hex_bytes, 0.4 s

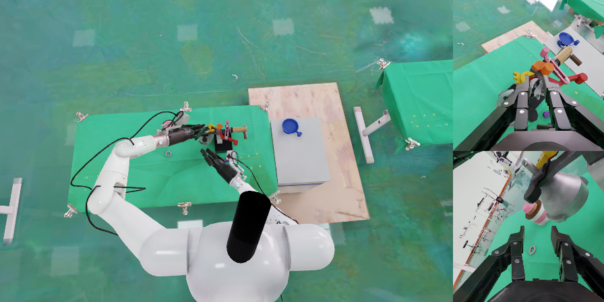R -110 1246 395, -66 23 72, 58 76 29, 39. L -107 1129 479, 68 56 47, 70 -31 -65, 20. Camera 1415, 0 95 30, 100 0 0

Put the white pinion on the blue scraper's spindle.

8008067FF8008008009857C877180A839757A6FFFF
